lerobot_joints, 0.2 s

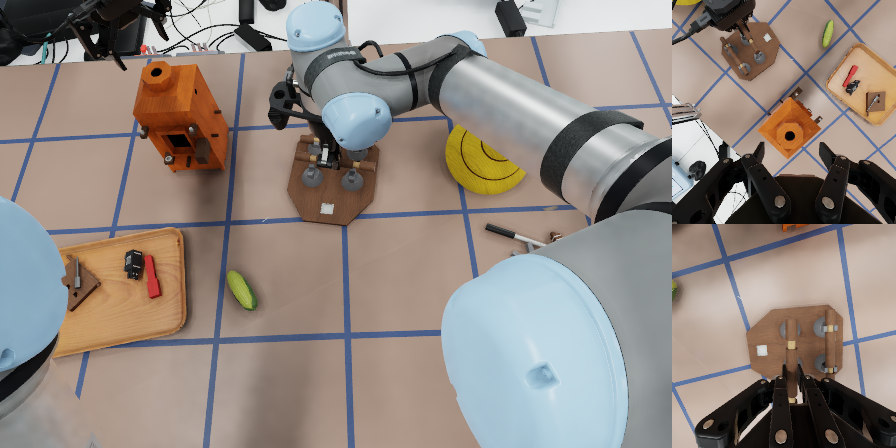R joints 111 -51 75 -114 -92 -56, 630 8 95, 0 -2 -100, 97 -24 0, 18. L joints -84 -123 -55 -91 90 141, 737 314 285, 0 0 -100, -70 71 0, 84. Camera 166 -19 798, 42 4 -91, -3 -100 -5
{"right_j1.pos": 111.5, "right_j2.pos": -51.4, "right_j3.pos": 74.8, "right_j4.pos": -114.5, "right_j5.pos": -92.4, "right_j6.pos": -55.5, "right_grip.pos": 20, "left_j1.pos": -84.5, "left_j2.pos": -123.4, "left_j3.pos": -55.3, "left_j4.pos": -91.3, "left_j5.pos": 90.4, "left_j6.pos": 140.5, "left_grip.pos": 96}

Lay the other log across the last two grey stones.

{"right_j1.pos": 111.6, "right_j2.pos": -49.9, "right_j3.pos": 74.2, "right_j4.pos": -115.4, "right_j5.pos": -92.4, "right_j6.pos": -56.8, "right_grip.pos": 0, "left_j1.pos": -84.5, "left_j2.pos": -123.4, "left_j3.pos": -55.2, "left_j4.pos": -91.3, "left_j5.pos": 90.4, "left_j6.pos": 140.6, "left_grip.pos": 96}
